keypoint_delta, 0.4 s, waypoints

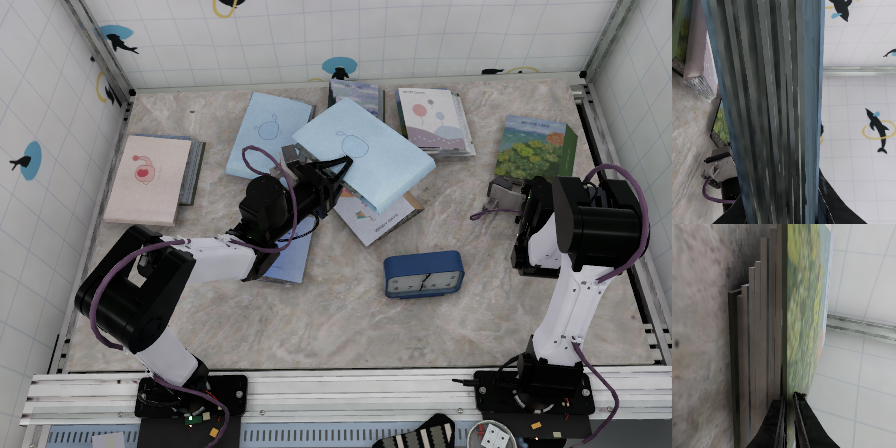R 380 910 597, 31 32 90, 1 -94 33, 5. L -23 743 534, 73 2 68, 1 -100 2, 19. Camera 943, -5 87 49, 100 5 0

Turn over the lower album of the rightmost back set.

R502460504503475509502483502 L500500500500519500500481500
